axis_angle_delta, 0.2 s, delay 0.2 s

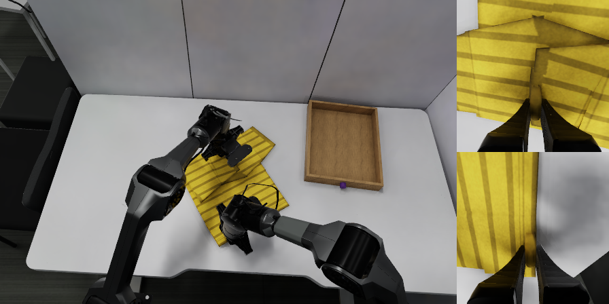R 215 54 30, 5 6 -100, -80 -59 -8, 12. L 473 91 27, 11 -11 -99, -67 73 -16, 12. Camera -50 50 960, 49 3 -87, 7 -100 0

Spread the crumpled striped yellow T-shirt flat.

right position: -0.1 0.0 0.0; rotation: -0.09 0.04 0.99 0.1; gripper: 2.6
left position: -0.4 -0.3 -0.1; rotation: 0.06 0.99 -0.13 0.5; gripper: 2.6
